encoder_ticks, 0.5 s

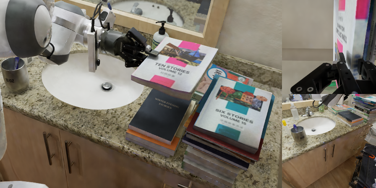R joints 0 26 -12 -106 -72 79 40, 363 459 271, 84 -54 -1, -1 0 -100, 23. Camera 210 -266 813, 13 72 -68, 99 -10 8
2044,2343,1911,848,1233,2946,2507,23

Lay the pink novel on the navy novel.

2057,2379,1937,840,1273,2964,2562,0
